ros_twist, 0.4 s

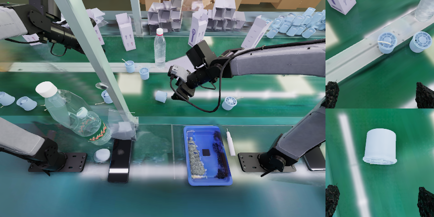R 290 -60 97, 18 56 -81, 96 -29 1, 80. L 433 290 210, 56 -39 -73, -56 -83 0, 80. Camera -84 3 556, 52 0 -85, 0 -100 0

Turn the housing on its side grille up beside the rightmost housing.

right_twist: {linear: {x: -0.008, y: 0.003, z: -0.020}, angular: {x: 0.97, y: -0.34, z: -0.04}}
right_gripper: {position: 0.080}
left_twist: {linear: {x: 0.000, y: 0.002, z: 0.001}, angular: {x: 0.01, y: 0.01, z: 0.00}}
left_gripper: {position: 0.080}
